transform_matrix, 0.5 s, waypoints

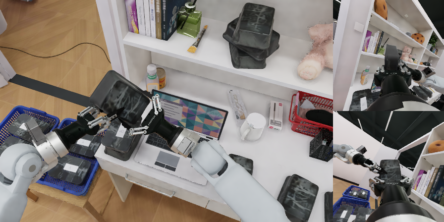R 503 190 372, 31 93 19, 81 -36 46, 100. L 487 211 370, 83 -56 -1, -53 -79 31, 49. Camera 87 -55 1003, 55 16 -82, 27 -96 0
right matrix: -0.497 0.812 0.307 0.503 -0.011 -0.359 0.933 0.190 0.868 0.460 0.188 0.372; gripper: 0.100
left matrix: 0.185 -0.529 0.828 0.487 0.249 -0.790 -0.560 0.211 0.951 0.310 -0.014 0.370; gripper: 0.049

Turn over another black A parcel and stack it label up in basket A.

right matrix: -0.488 0.817 0.308 0.502 -0.012 -0.359 0.933 0.188 0.873 0.451 0.185 0.373; gripper: 0.102
left matrix: 0.188 -0.528 0.828 0.487 0.248 -0.790 -0.560 0.213 0.950 0.311 -0.018 0.367; gripper: 0.006
